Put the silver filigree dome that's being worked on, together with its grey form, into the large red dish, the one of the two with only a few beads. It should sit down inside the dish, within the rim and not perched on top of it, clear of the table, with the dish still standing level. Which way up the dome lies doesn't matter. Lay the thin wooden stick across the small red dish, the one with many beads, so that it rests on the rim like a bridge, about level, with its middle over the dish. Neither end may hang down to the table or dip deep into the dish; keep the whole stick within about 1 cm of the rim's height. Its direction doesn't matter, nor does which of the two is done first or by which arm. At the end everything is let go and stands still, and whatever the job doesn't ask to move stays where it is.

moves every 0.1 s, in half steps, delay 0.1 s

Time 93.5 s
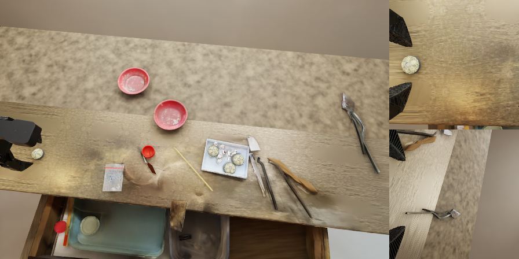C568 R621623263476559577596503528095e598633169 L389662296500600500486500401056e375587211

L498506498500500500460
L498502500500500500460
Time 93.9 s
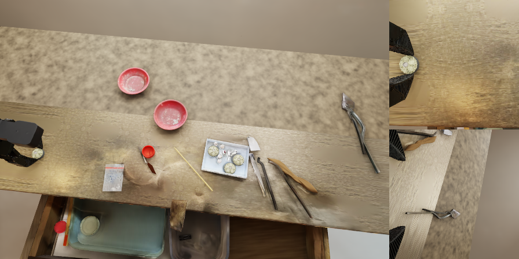C568 R621623263476559577596503528095e598633169 L389662296500600500486500401031e375587211

L498502500500498500469
L500476500
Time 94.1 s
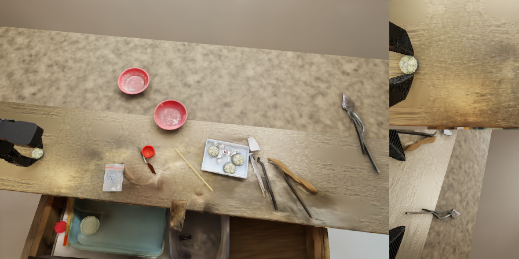C568 R621623263476559577596503528095e598633169 L389662296500600500486500401031e375587211

L500448500
L509438513
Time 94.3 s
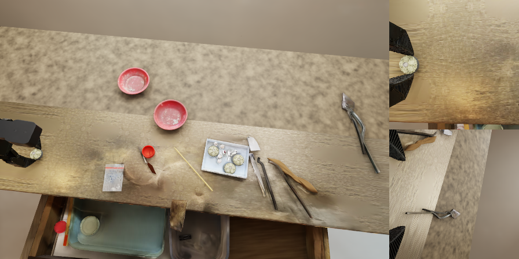C568 R621623263476559577596503528095e598633169 L389658295500600499487499401031e375586211

L518442523
L513466517
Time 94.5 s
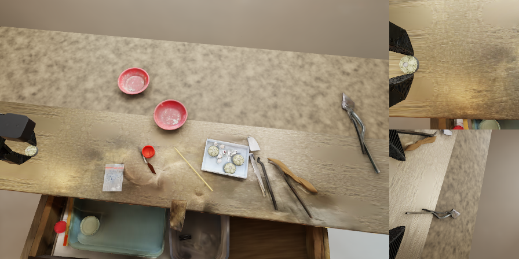C568 R621623263476559577596503528095e598633169 L390653297500600499487499401031e375586212

L505488508
hold
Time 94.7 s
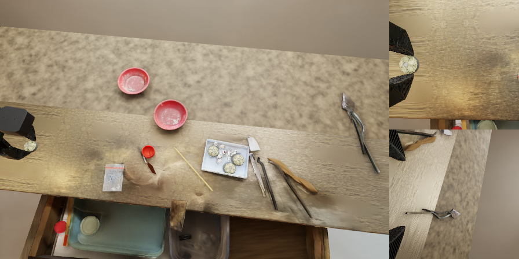C568 R621623263476559577596503528095e598633169 L391650298500600500487500401031e375585213

hold
L519496519
L539494537500502500490
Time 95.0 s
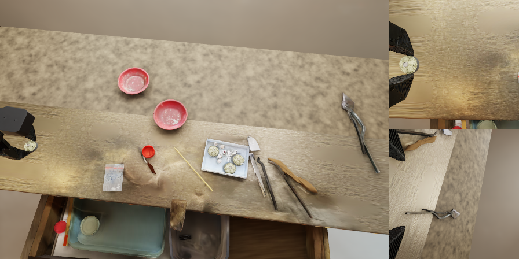C568 R621623263476559577596503528095e598633169 L391650299500600500487500401031e375585214

L567490563500506500490
L584490578
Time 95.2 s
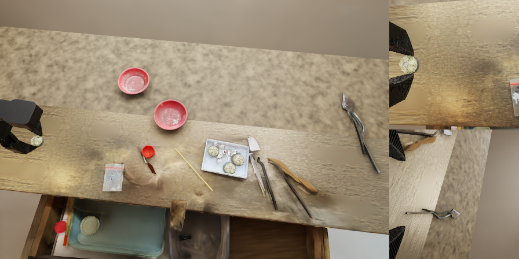C568 R621623263476559577596503528095e598633169 L398649305501600500486500401031e376581223

L591490587500506502490
L589494586500506502490
